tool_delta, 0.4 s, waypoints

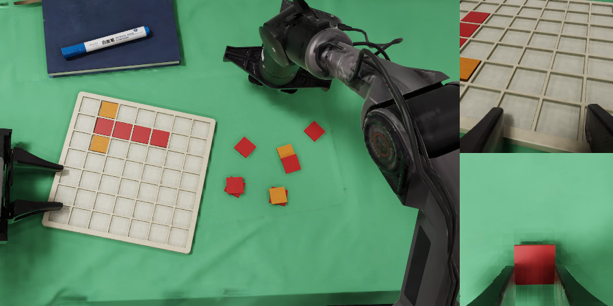R 167 845 406, 8 98 17, 96 -3 -28, 24. L -162 849 219, 94 35 7, 8 -2 -100, 50. Camera 865, 11 94 31, 99 -11 0

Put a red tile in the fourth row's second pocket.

R424414451508495497493 L470499498500487499501
